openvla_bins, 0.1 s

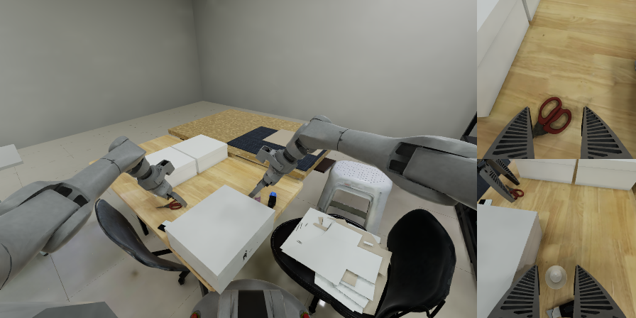R 74 136 840, -44 61 66, 50 -44 75, 66. L -286 193 883, 22 60 77, 88 22 -42, 95. Base. Camera 628, -2 -87 -50

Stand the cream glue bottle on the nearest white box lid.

128 129 129 128 128 128 142 128 128 128 128 128 128 201 128 128 128
